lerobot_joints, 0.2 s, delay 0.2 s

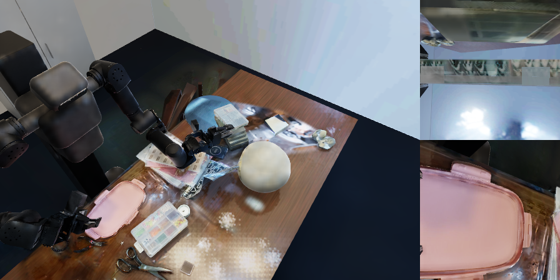R joints 19 -70 11 -135 -11 24 62, 233 -195 100, -16 58 -80, 98 17 -7, 66. L joints -14 9 -12 -83 87 -75 19, 479 491 174, 42 90 -8, 3 7 100, 23. Camera 891 -300 1148, -36 53 -77, 82 57 1
{"right_j1.pos": 19.4, "right_j2.pos": -70.4, "right_j3.pos": 11.0, "right_j4.pos": -135.0, "right_j5.pos": -11.3, "right_j6.pos": 23.9, "right_j7.pos": 62.0, "right_grip.pos": 62, "left_j1.pos": -13.6, "left_j2.pos": 8.8, "left_j3.pos": -11.5, "left_j4.pos": -83.4, "left_j5.pos": 86.6, "left_j6.pos": -74.6, "left_j7.pos": 18.7, "left_grip.pos": 22}

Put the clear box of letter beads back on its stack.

{"right_j1.pos": 19.4, "right_j2.pos": -70.4, "right_j3.pos": 11.0, "right_j4.pos": -135.0, "right_j5.pos": -11.3, "right_j6.pos": 23.9, "right_j7.pos": 62.0, "right_grip.pos": 62, "left_j1.pos": -19.1, "left_j2.pos": 5.3, "left_j3.pos": -8.8, "left_j4.pos": -74.4, "left_j5.pos": 92.2, "left_j6.pos": -74.7, "left_j7.pos": 9.0, "left_grip.pos": 0}
